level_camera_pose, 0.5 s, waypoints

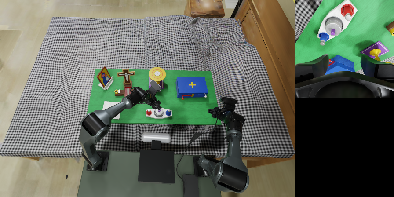R 422 888 386, 17 85 50, -95 0 32, 56. L 50 908 474, 34 88 33, -68 -1 74, 65. Camera 1347, 1 88 47, 100 -2 0
R606722346517585550405500532056 L513727369534588533432499574065

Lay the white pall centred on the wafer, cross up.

L488721376525589538417500555066
